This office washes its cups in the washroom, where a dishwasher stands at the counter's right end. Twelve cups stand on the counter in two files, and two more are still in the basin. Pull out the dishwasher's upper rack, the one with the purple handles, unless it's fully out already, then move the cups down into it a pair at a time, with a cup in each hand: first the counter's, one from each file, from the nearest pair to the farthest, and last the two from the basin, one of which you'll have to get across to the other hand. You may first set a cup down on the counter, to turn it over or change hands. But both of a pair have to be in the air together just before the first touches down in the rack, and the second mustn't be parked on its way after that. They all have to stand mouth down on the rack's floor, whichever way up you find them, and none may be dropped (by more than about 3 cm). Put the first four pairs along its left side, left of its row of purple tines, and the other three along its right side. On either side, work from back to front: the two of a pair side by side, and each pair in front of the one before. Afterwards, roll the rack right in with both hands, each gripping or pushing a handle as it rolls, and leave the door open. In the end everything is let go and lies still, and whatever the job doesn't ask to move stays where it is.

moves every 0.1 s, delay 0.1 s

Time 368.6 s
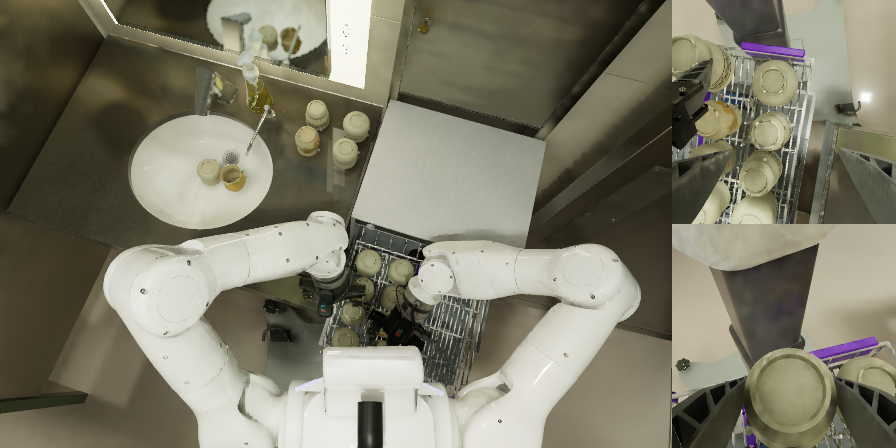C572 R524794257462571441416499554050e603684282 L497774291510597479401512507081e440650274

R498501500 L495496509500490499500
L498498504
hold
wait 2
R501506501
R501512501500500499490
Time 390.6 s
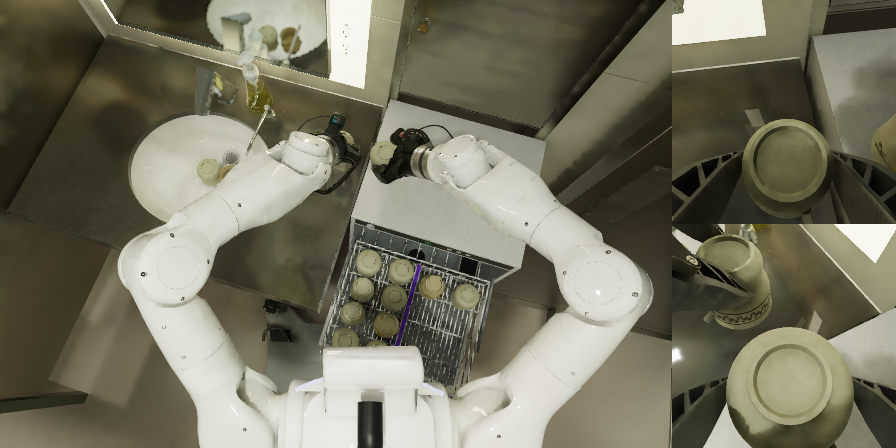C572 R530754367454577544567497574071e602668272 L506753376529579555588501452057e434663283

R528498430500490500490e556513448 L538499430500518500490
R527500431500491501490 L539501431501519500490
R527505431500491501490 L538507431501519500490
R528508433500492501490 L537509431500519500490
R528513435499493501490 L537515432500519500490
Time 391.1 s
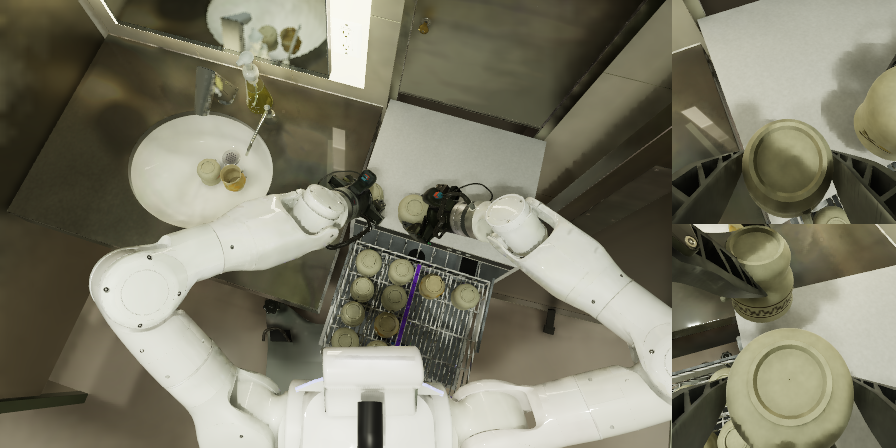C572 R546757332449578536555497584071e624682244 L523756342544579543568502426057e430659277

R527516437499493502490e523639428 L538518435501518499490
R525521442499494503490e499640429 L537526436500518499490
R534528442499497503490e481605419 L536532438499518500490
R544543436e470566408 L535537441499517500490
R544548437497501500490e467528412 L534539444499516500490e528521529
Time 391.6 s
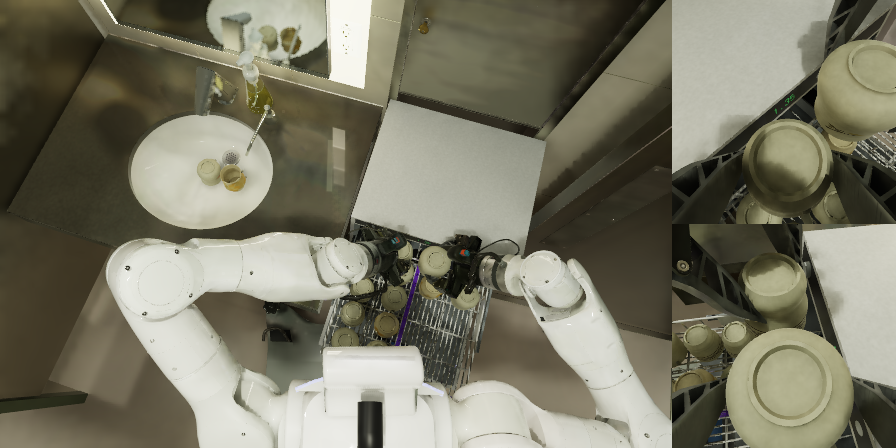C572 R559769304444577530546499589071e627721211 L540769311556578528542502409057e437662283

R535545446 L532541448499515500490e532526530
R531542454 L532541451499514499490
R528538460499501501490 L528538457499512499490
R526535464e481483466 L525536464499511499490
R520529472500501501490e489481477 L520529473500508499490
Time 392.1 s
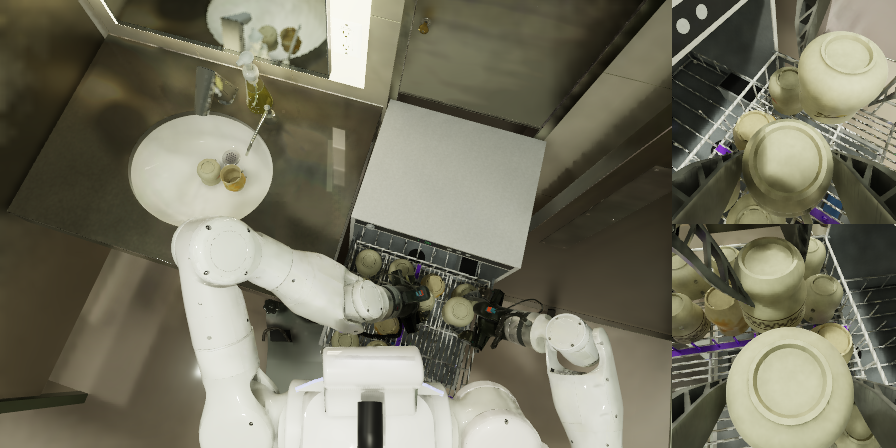C572 R574790281443577529545500590071e612726183 L555789287561578512518501402057e453673294

R517525477 L515524479500506499490
R509514488 L508512490
R504504496 L503504499
R500499501 L502499503
hold
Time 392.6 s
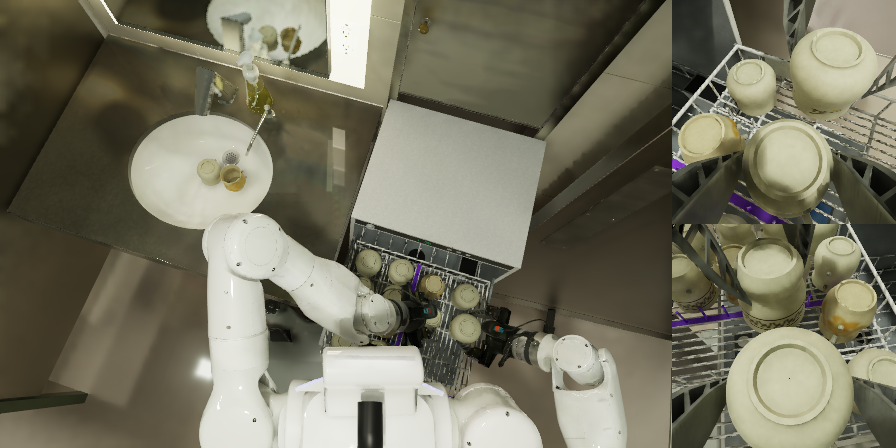C572 R578796275443577529545500589071e610722178 L558795282562578509512501401057e461680298

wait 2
R500506502 L500505502
R500512503 L499511503
R501521503 L497522504
R501527504500501500490 L497528504
R501530502 L497531503
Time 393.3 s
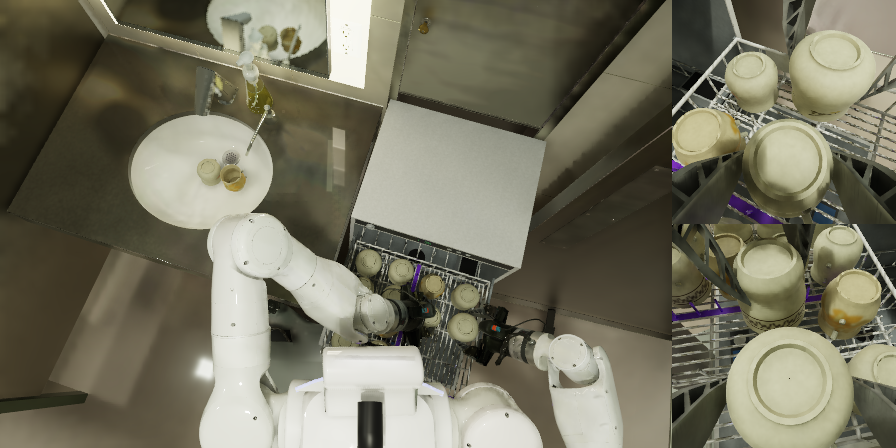C572 R578803276443577530546500589071e611723180 L558803283563577508512501401057e463684299

R500529500e508500510 L498529502
R500522500e508498509 L499523501
R500517499 L499517501
R500510500 L500510501
R501506500 L500506501
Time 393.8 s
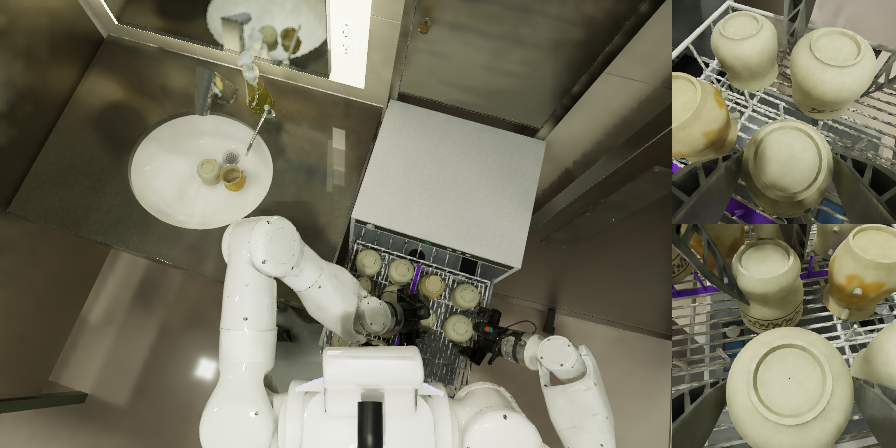C572 R578813276443577529546500589071e613724183 L557813283563577509513501401057e466692300

R501503500 L500502501
hold
hold
hold
R500500501500500500514 L499501500499499500514
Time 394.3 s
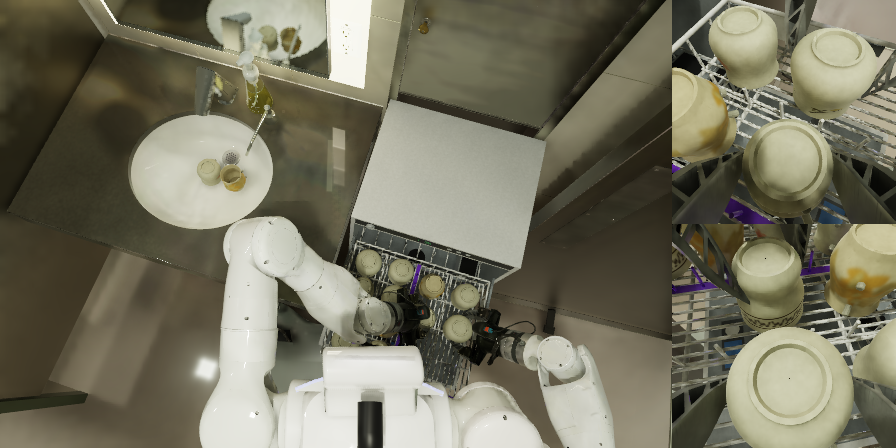C572 R578814276443577530546500589071e613724183 L558813283563577509513501401057e467693300

R500501501500500500511 L499502500499499500511
R501498500500500500507 L499499500500500501507
R501496499 L499496500
R503487498 L497487499
R505481496 L494480497
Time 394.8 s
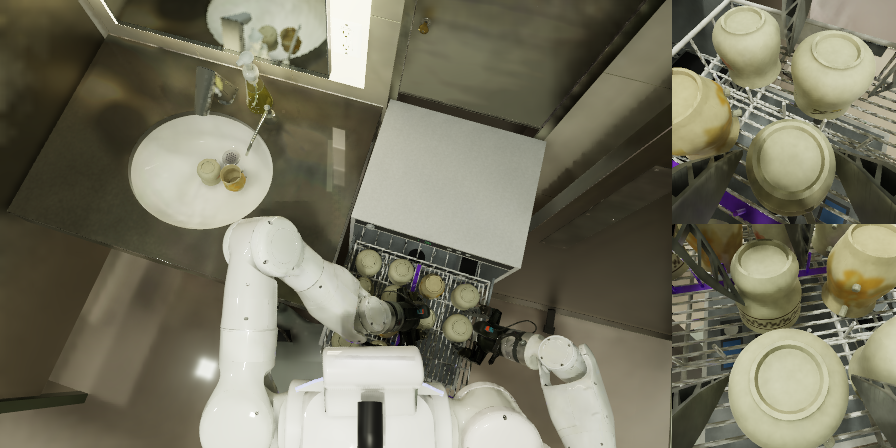C572 R579812276443577530546500589081e613723182 L557812284562578509513501401066e465690300

R508472495 L491471497
R509466494 L489465496
R503466502503494497500e504483497 L484465502498498500500
R495468508506488495500e511485507 L479468508497495500500
R484470516509482493500 L472471517497492501500
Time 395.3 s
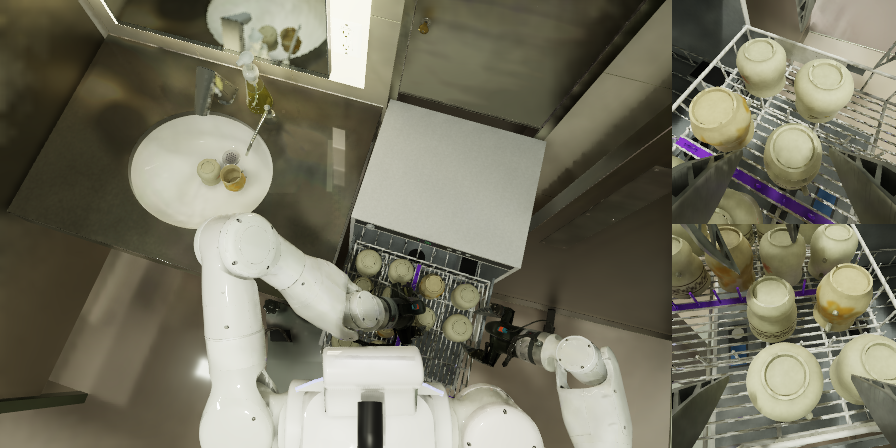C572 R581796277444578528539495592081e614718182 L550796286562578510517499401066e454678296

R478473521510479492500 L468473520497490502500
R470474527514475491500 L462476527496487502500
R467475530516473490500 L459479529496485502500
R462476533518471490500e527484550 L455481534496483502500
R458477535519471489500e526477558 L453482534496483502500
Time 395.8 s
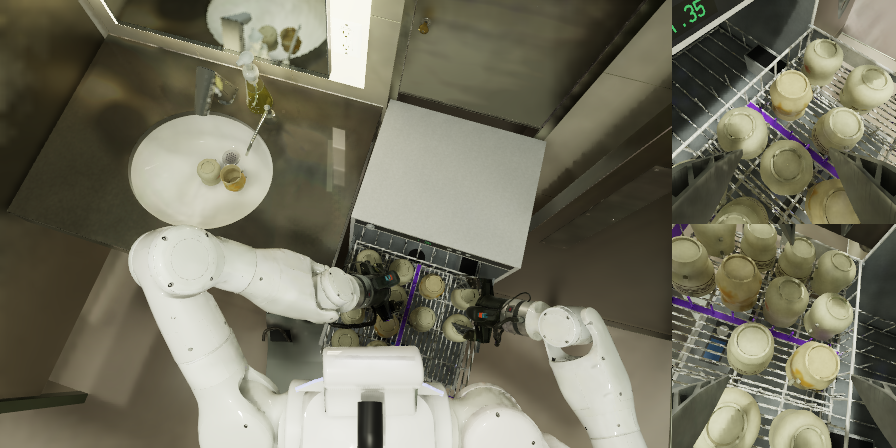C572 R567783291446581524494468595081e625714199 L531784300555581519541493409066e434668285

R455479533520471489500 L449484538497481501500e458495468
R454480533522471489500 L447485539497480501500e460499468
R453480533524472490500 L445488539497479501500
R451481531525473491500 L444487542499478501500
R450482529525474492500 L441491542499477501500
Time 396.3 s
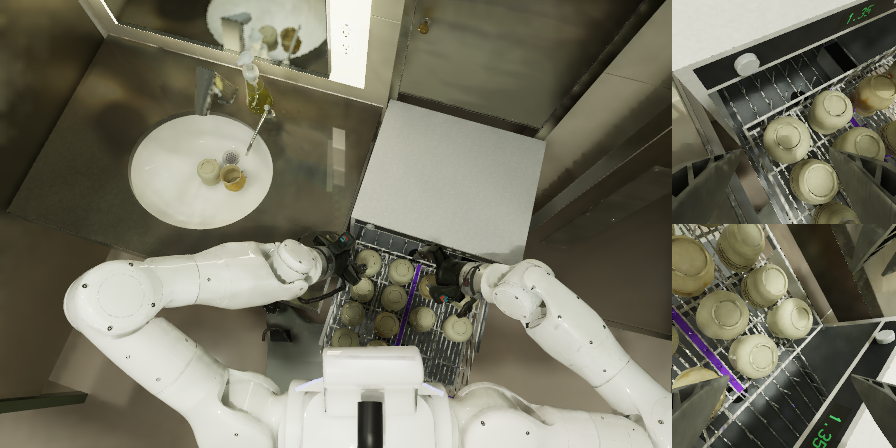C572 R544773310450581531444442560081e632703228 L504777321544584533570491430066e415666271

R449482527526474492500 L440492542500476500500
R449482525527475493500 L438495542500476500500
R449483523527475495500e487494543 L437497541500476500500
R451484520528476496500e487502537 L436500541500476501500
R452485519528477497500 L437502540501476501500
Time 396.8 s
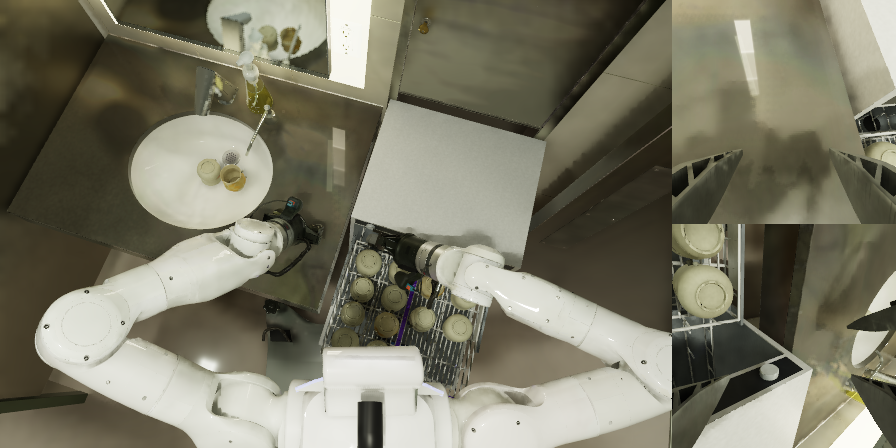C572 R519763325442568545423437497081e627695252 L474775343526584548593491465066e407669262

R454485516528478497500 L438506538501476501500e493512500
R456485516528478498500 L439510535501476500500e496513506
R459487512528478499500 L443515533501477501500
R462488511528479500500e486510522 L445518532501477502500
R465489509527479500500e487512520 L451523527500479502500
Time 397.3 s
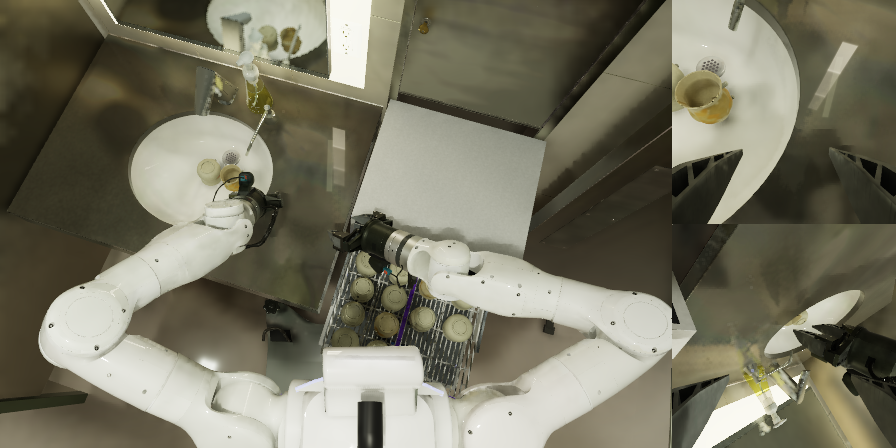C572 R496755333425545548434459437081e620695267 L445781361502583556600493506066e407673266

R467489509527480500500 L455525525501480503500
R472490508525482501500 L463527521501483504500
R476492506522483501500 L469528517500485504500
R483495505517486501500 L477525513500488503500
R487495505514489501500 L482522510500490503500
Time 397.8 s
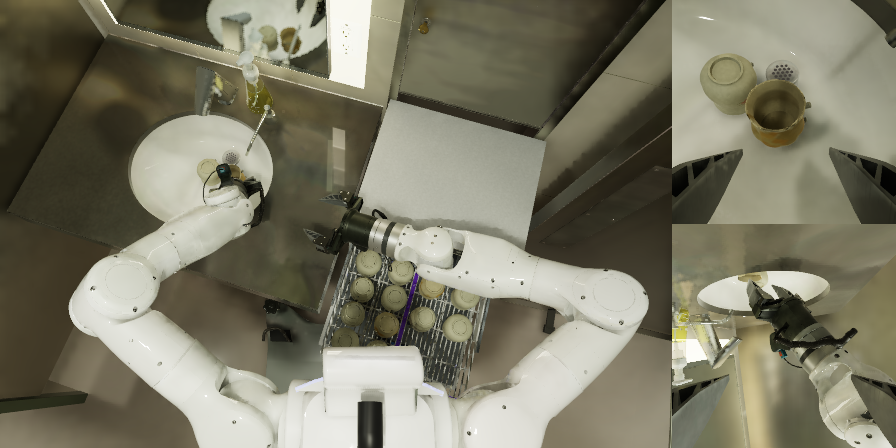C572 R482748335411526536461492408081e614698275 L427794371481582554594499535066e412679277

R494499503508495500500 L491512505500495501500
R498501502 L498504502
hold
hold
hold
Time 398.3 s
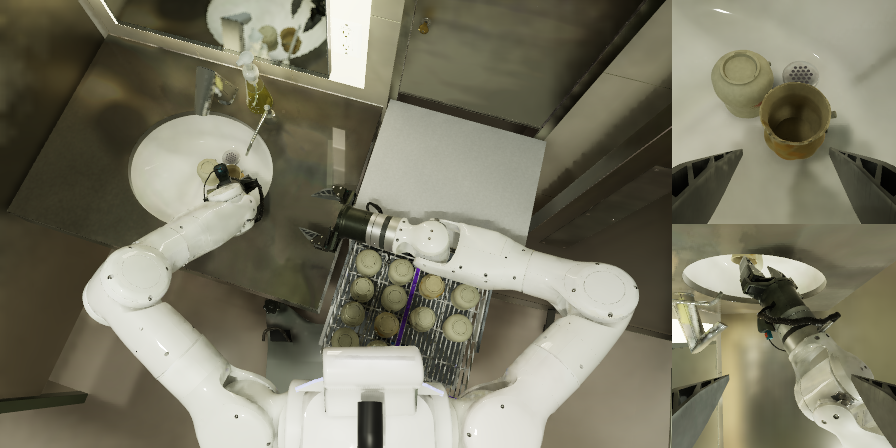C572 R480748336409524534465499406081e612699277 L425797373478581554592499539066e415682280

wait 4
L500500500500500500520
L500500500500500500520
L500500500500500500512
hold
hold
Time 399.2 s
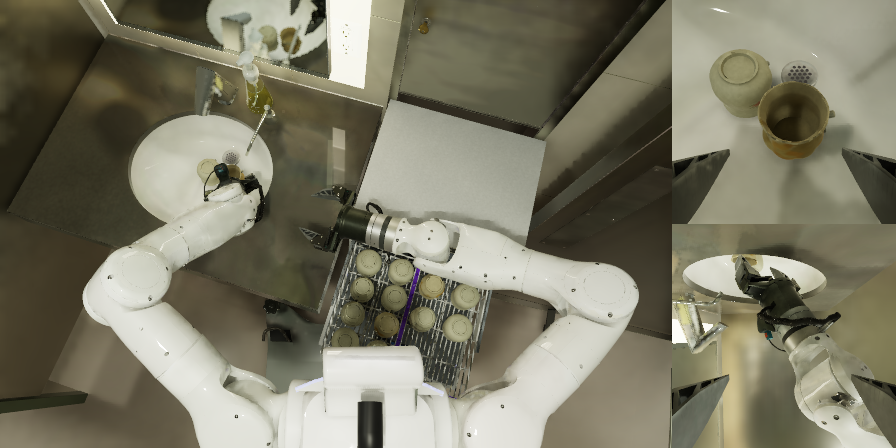C572 R480748336409524534465499406081e612699278 L425797373478581554592499539085e415683281

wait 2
L500505504
L501510508
L501517513500500499500
L499522516
L495523516
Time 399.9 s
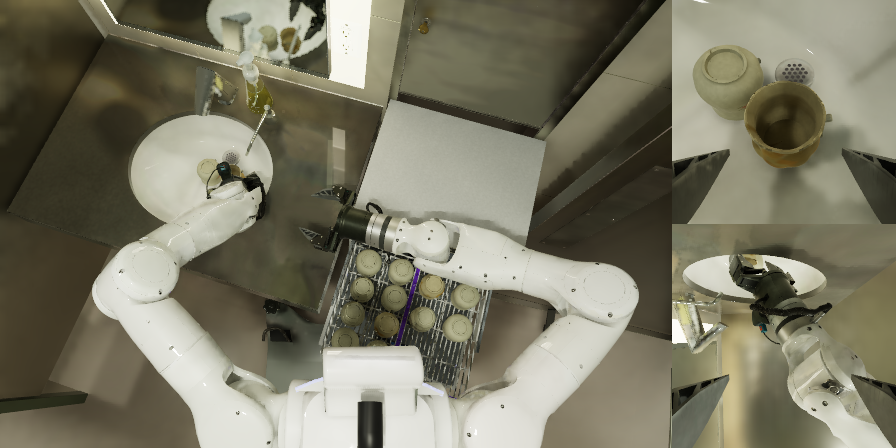C572 R480748336409524534465499406081e612699278 L426803378479582554592498539085e418687284

L494522515
L494516513
L495512509
L497507506
L499504503
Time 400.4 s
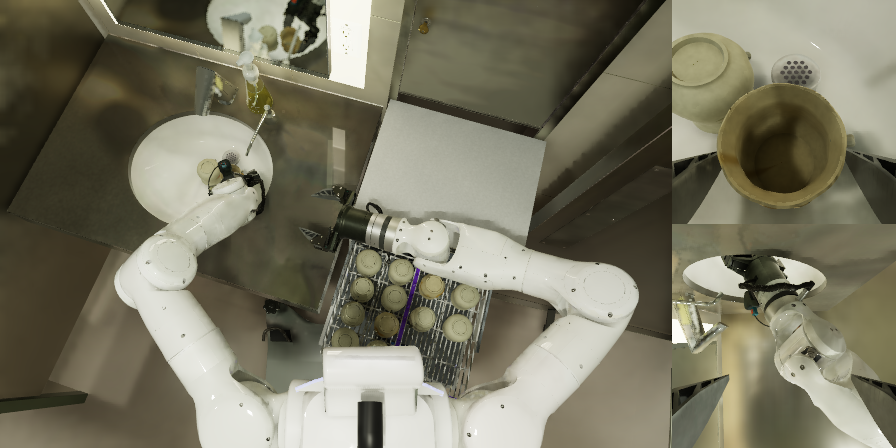C572 R480748336409524534465499406081e612699278 L423811383479582554592498539085e422693289

L500501502
hold
hold
hold
L501501500500501500492
L501501501500501500492
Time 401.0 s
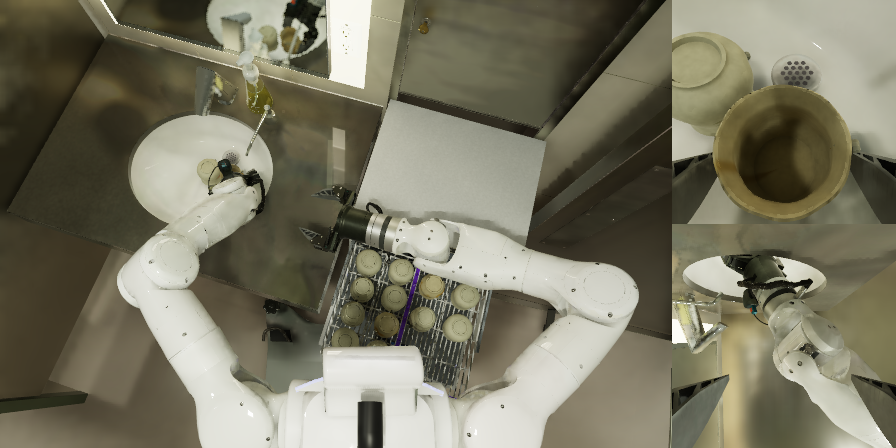C572 R480748336409524534465499406081e612699278 L424811383479582554592498539083e422694289

L500501500500500500484
L500500500500500500484
L500499499500500500484
L500498499500500500484
L501492497500500500484
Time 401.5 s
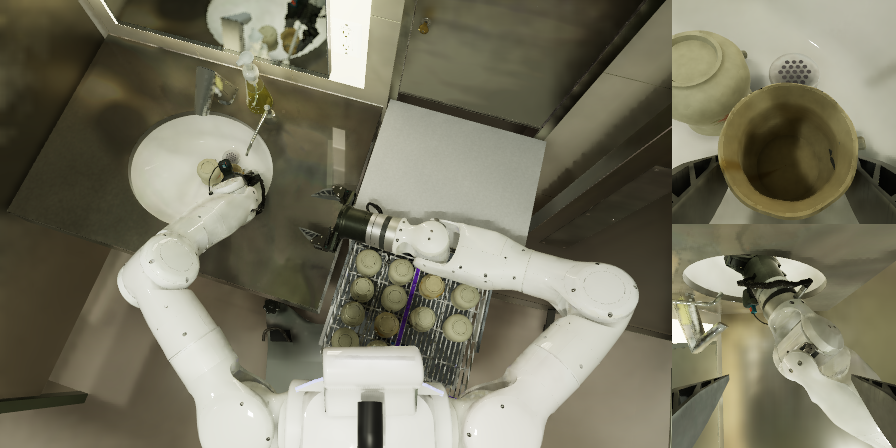C572 R480748336409524534465499406081e612699278 L424812383479582554592498538065e421693288

L501487495501500500492
L503478493501500500492
L505473489500500500492
L514466486500503494490
L521464482500507487490
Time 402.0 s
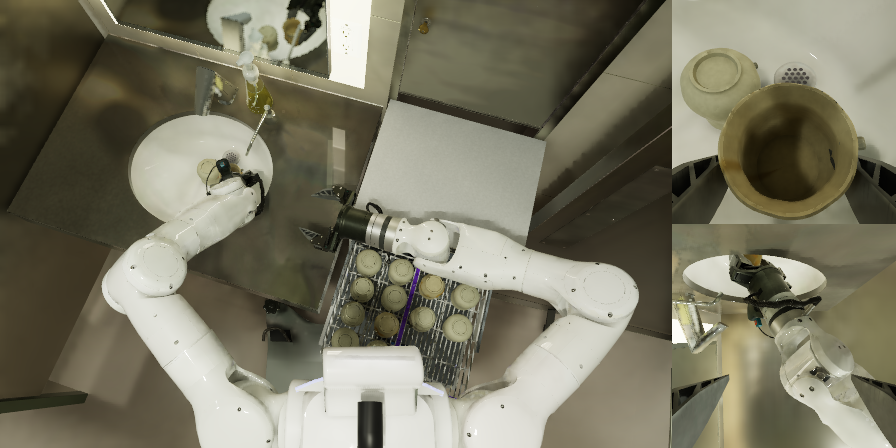C572 R480748336409524534465499406081e612699278 L426801378482582554593496537065e415687281

L528461477500510481490
L534459475501511478490
L539457473502512474490
L541457471502514472490
L541457470502514471490
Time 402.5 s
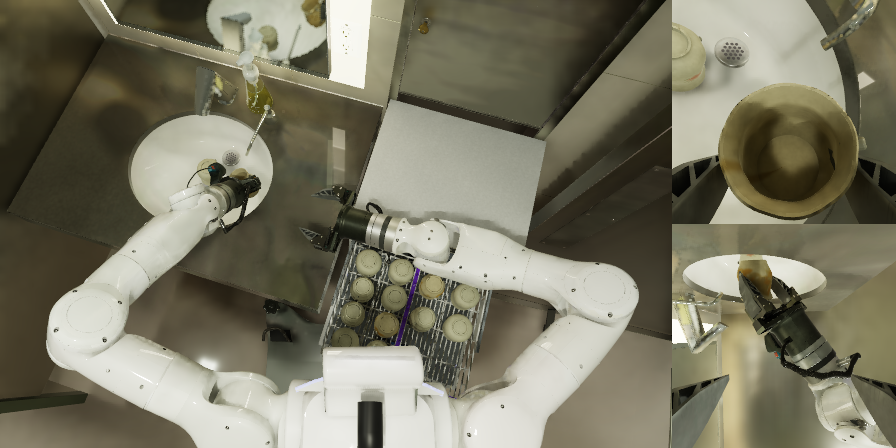C572 R480748336409524534465499406081e612699278 L443781364528581552589457518065e400684260

L542456470502514470490
L540458470502513471490
L537460472502512472490
L533464474502510475490
L529467476502509477490e497515490
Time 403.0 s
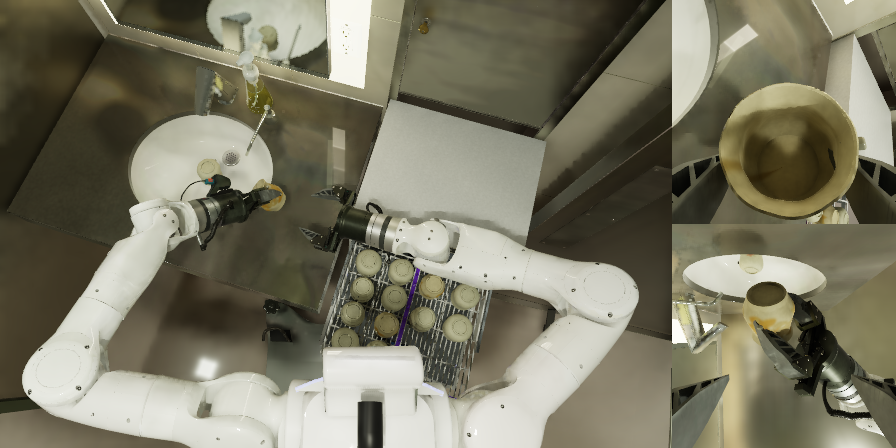C572 R480748336409524534465499406081e612699278 L463761348574553541558419500065e392693245

L524475480502508481490
L518481484501506485490
L508490492500503492490
L502496498
hold
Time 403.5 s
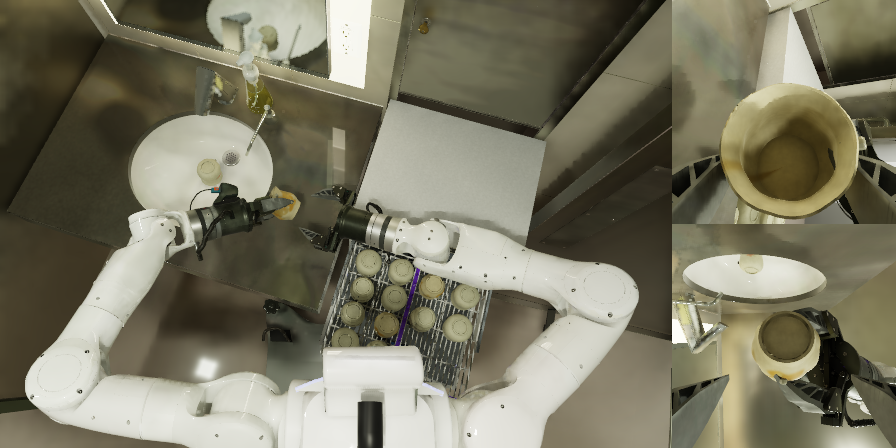C572 R480748336409524534465499406081e611699278 L470753341587536534540408495065e391697243

hold
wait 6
R496502502499500500505
R492505504499501500505
R484507507
R479508509499502500500
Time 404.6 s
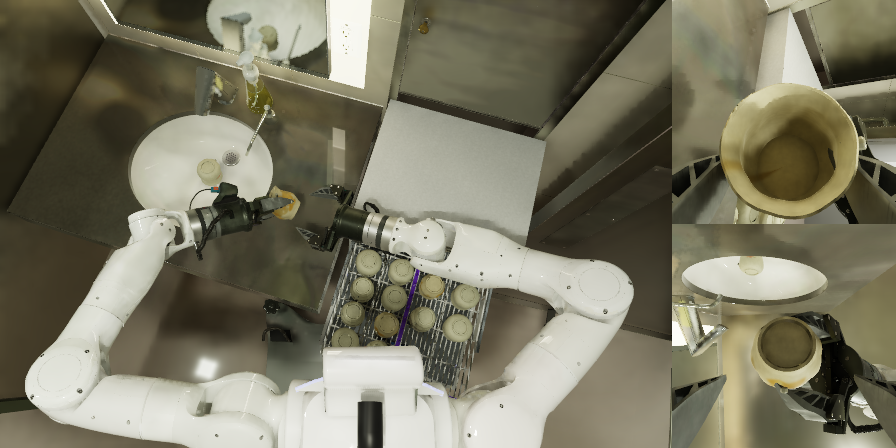C572 R477750338409525534464498407085e608700280 L470753341587535534539408495065e391697243

R477506510
R478506509
R483504507
R488503506
R493501504
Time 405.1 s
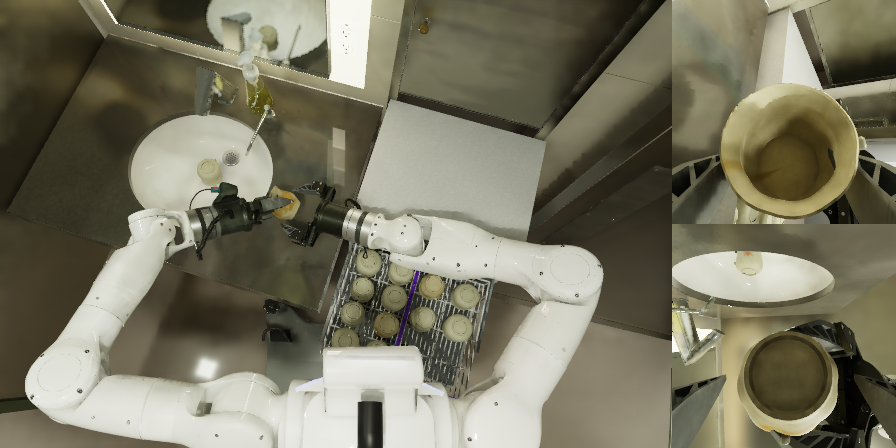C572 R467753341410525535463497407085e601702286 L470753341587535534539408495065e391697243

R496500503
R499500502
Re501505499
hold
hold
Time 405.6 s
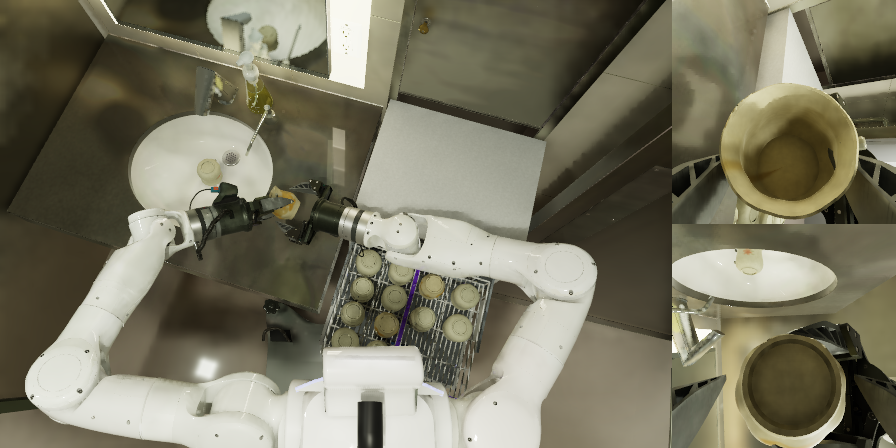C572 R466753342410525536463497407085e599703287 L470753341587535534539408495065e391697243

hold
hold
R500499500501500500492
R500499500501500500492
R500499500500500501484
R500500499500500501484
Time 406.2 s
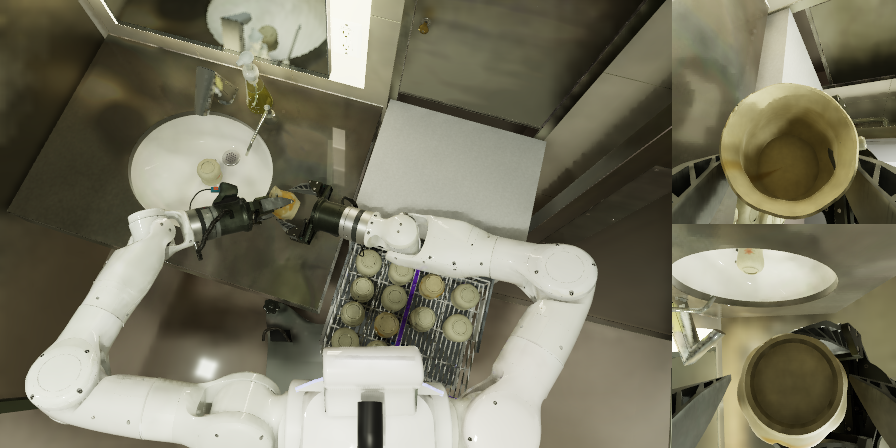C572 R466753342410524536463498407073e600703287 L470753341587535534539408495065e391697243

R500501499500500500484
R500500500500500500484
R500500501500500500484
R500500501500500500492
R500500501500500500492
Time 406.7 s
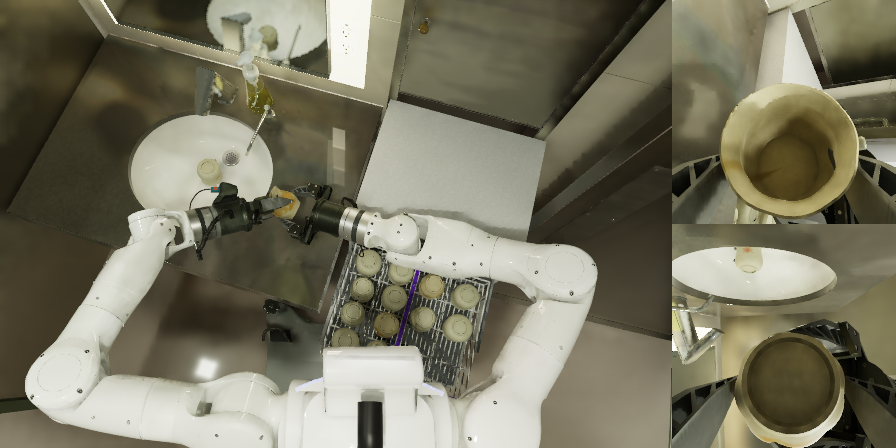C572 R466753342410524535463498407065e600704287 L470753341587535534539408495065e391697243

R500500500500500500492
hold
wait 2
L500500500500500500522
L499500500500500500522
L497500499500500500516
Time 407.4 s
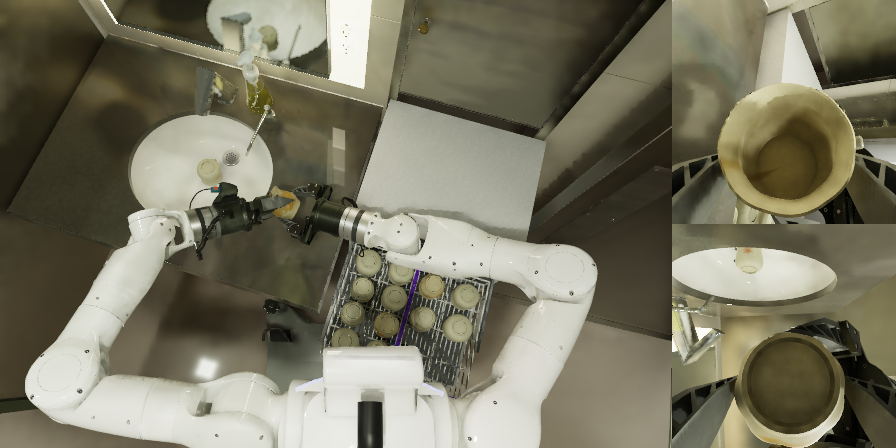C572 R466753342410524536463498407065e600704287 L470752341587535534539408494083e391697243

L495499499
R501499499 L488496498
R502499499 L481494498
R506498498 L471490497
R509497496 L465487496
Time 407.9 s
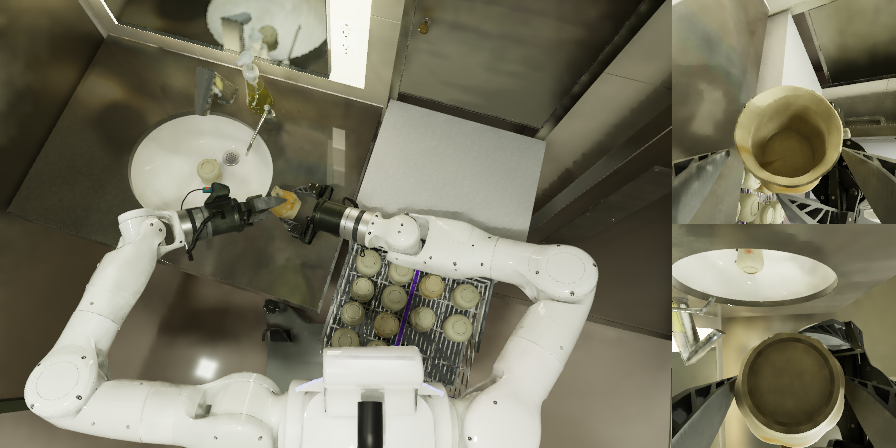C572 R468753342410524536463497407065e601703286 L463750339587536533539408495085e390699240

R516499491498499496490 L464490500502498503500
R521503487495499493490 L465496503503498505500
R528505483492500490490 L468501506503498508500
R532508479490500488490 L468505508503498510500
R537509475489499486490 L470509509503498512500
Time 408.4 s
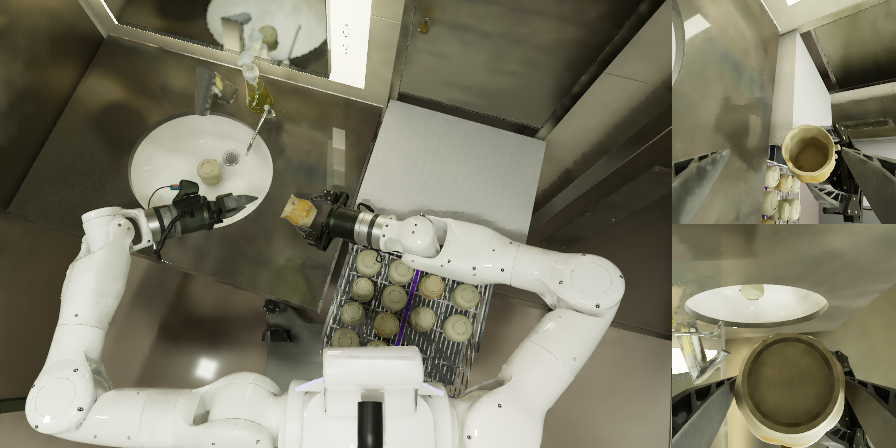C572 R478756336414538533462493408065e608698280 L448748341584541536547412491085e390702236

R541511472488500484490 L469513511504497513500
R545513470487501483490e523490475 L471517513504498514500
R547514468486500482490e520494475 L473519515504499514500
R550515466485501482490 L474522516504500515500
R552515466485502482490 L473526516504500516500e506473518
